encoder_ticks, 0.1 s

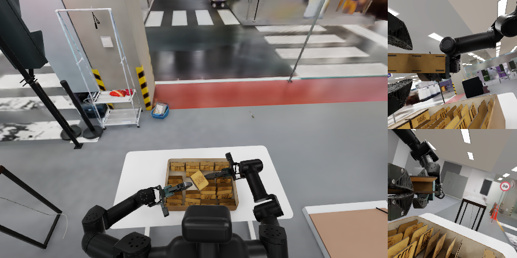R joints -45 -21 21 -65 -34 80 83, 460 -39 223, -13 99 -5, 31 -1 -95, 3. L joints -51 59 -83 -95 -58 -18 43, 424 42 222, 26 -96 9, 30 -1 -95, 49. Camera -98 42 1249, 69 -3 -72, -5 -100 -1
1541,1809,2287,1306,1666,2957,2989,3,1463,2716,1105,964,1382,1838,2540,49

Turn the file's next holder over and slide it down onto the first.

1541,1809,2287,1306,1666,2957,2989,0,1460,2704,1107,964,1382,1845,2531,43
